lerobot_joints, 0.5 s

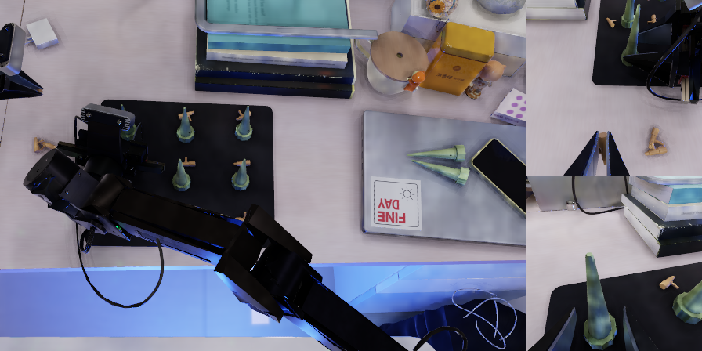R joints 60 153 121 -17 65 45, 417 136 33, 92 -21 -33, -21 -98 3, 40. L joints 14 140 123 -84 49 107, 455 279 74, 2 -77 -64, -100 -3 0, 7. Camera 1 4 849, 38 -11 -92, -1 -99 11
{"right_j1.pos": 59.9, "right_j2.pos": 153.4, "right_j3.pos": 121.0, "right_j4.pos": -17.2, "right_j5.pos": 65.5, "right_j6.pos": 45.1, "right_grip.pos": 45, "left_j1.pos": 13.8, "left_j2.pos": 139.9, "left_j3.pos": 123.2, "left_j4.pos": -83.8, "left_j5.pos": 48.6, "left_j6.pos": 107.2, "left_grip.pos": 8}

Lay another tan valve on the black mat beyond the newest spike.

{"right_j1.pos": 60.1, "right_j2.pos": 152.8, "right_j3.pos": 121.2, "right_j4.pos": -18.4, "right_j5.pos": 66.5, "right_j6.pos": 45.6, "right_grip.pos": 45, "left_j1.pos": 13.9, "left_j2.pos": 139.9, "left_j3.pos": 123.2, "left_j4.pos": -83.8, "left_j5.pos": 48.8, "left_j6.pos": 107.2, "left_grip.pos": 0}
